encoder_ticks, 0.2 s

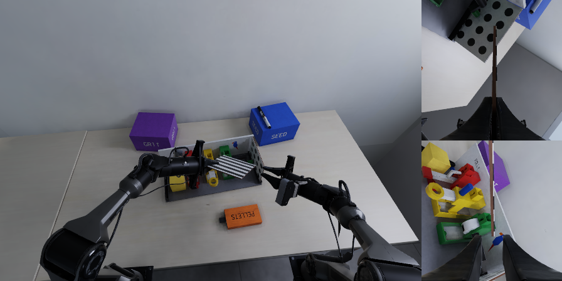R joints -11 70 -25 -84 -57 1, 281 -173 220, 64 71 -29, 61 -24 76, 19. L joints -25 88 -61 -72 42 -27, 310 7 254, 30 -82 -48, 59 -23 77, 4. Camera -77 17 874, 62 -1 -79, -6 -100 -3
1920,2839,1759,1094,1404,2054,19,1760,3051,1357,1225,2521,1746,4

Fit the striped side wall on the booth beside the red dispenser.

1920,2839,1759,1094,1404,2054,20,1744,2970,1375,1228,2477,1767,0
